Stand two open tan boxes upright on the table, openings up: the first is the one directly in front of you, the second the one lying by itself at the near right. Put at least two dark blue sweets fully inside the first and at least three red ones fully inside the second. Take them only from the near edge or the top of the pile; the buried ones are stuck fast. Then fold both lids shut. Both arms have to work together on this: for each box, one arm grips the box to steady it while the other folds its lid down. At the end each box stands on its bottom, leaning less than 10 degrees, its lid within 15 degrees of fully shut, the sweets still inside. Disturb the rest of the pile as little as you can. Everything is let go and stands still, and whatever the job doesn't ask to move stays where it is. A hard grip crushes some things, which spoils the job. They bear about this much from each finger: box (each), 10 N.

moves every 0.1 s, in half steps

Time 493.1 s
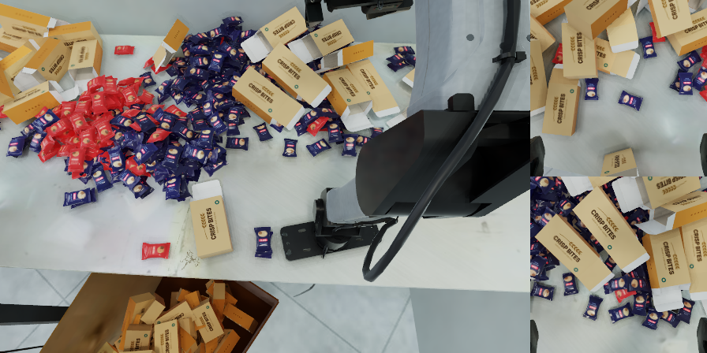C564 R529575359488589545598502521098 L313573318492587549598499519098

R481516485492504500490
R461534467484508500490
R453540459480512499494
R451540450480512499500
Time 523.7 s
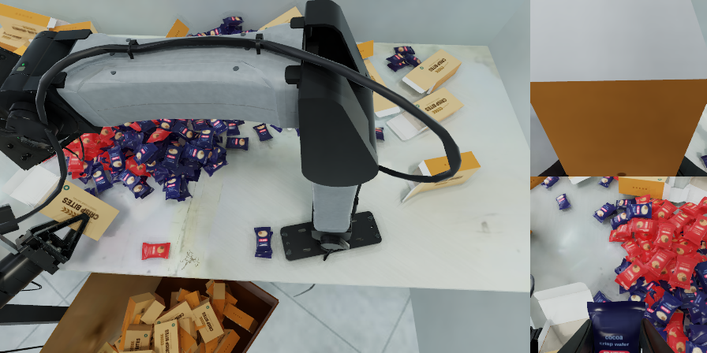C564 R412591314436568535557512582028 L414628294554516583570436468040

R425492462518478503490
R431508463516478500490
R434516468516480500490
R430522465516480500490
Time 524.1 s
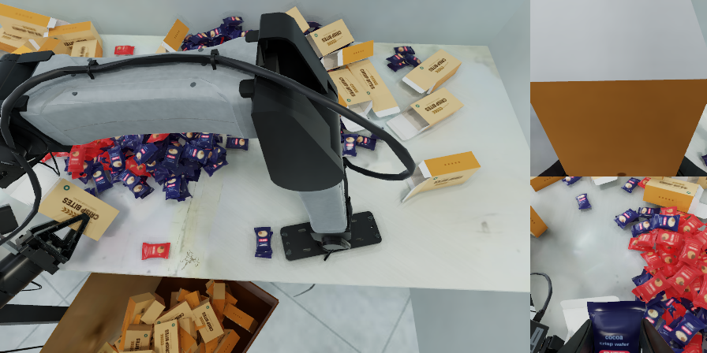C564 R403593308434567533548505587028 L414628294554517583570436468040

R435526464515482500490
R449514474512486501490
R462510486508492502490
R470510494505494503490
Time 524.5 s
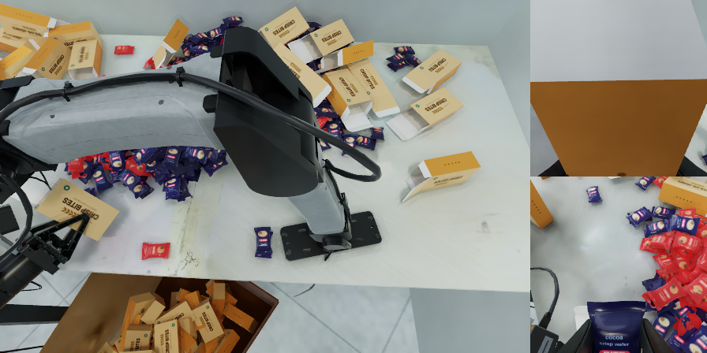C564 R398597305433568532543501590028 L414628294554517583570436468040

R472516495503496503490
R474522495
R476528496
R480532497
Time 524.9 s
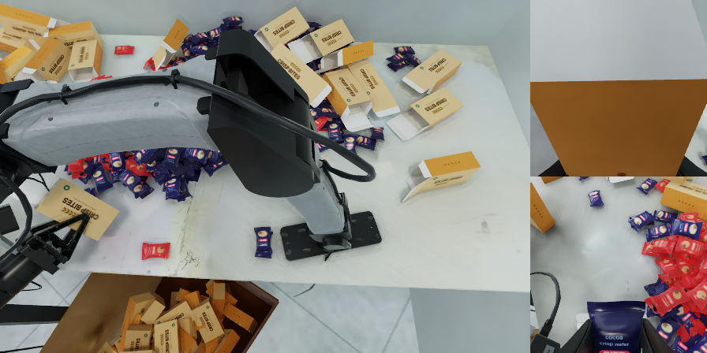C564 R397598305432566532543501590028 L414628294553517583570436468040

R482536497
R482540497
R484536498501498496490
R485530496
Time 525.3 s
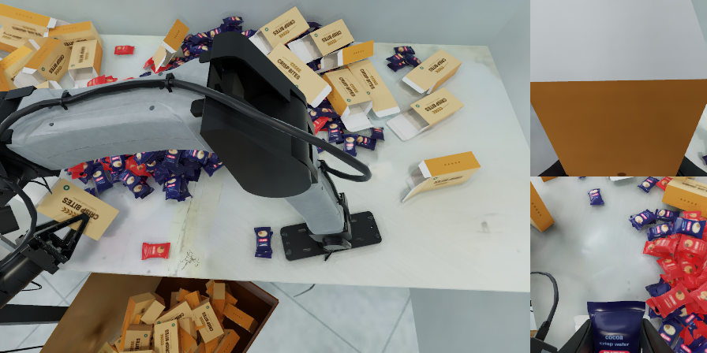C564 R396600305432566532543501590028 L414628294553517583570436468040

R486526496
R488520497
R488518497
R488518497
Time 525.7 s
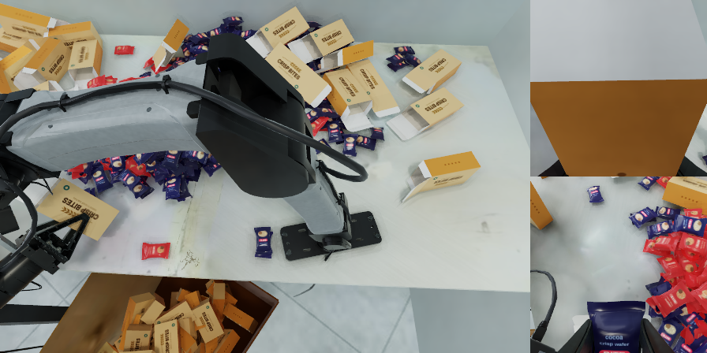C564 R396602305433567532543500590028 L414628294553517583570436468040

R488516497
R490508497
R495498497
R495490497
